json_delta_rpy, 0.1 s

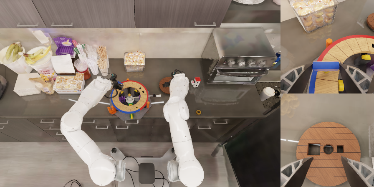R 671 -206 74, 49 8 -87, 15 -99 -1, 51. L 646 193 125, 57 -37 -73, -54 -84 0, 46. Camera -111 26 1234, 51 1 -86, 1 -100 -1

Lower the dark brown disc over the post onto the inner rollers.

{"right": {"grip": 0.67}, "left": {"position": {"x": -0.2, "y": 0.6, "z": 0.0}, "rotation": {"roll": -0.1, "pitch": 0.0, "yaw": -3.9}, "grip": 0.00}}
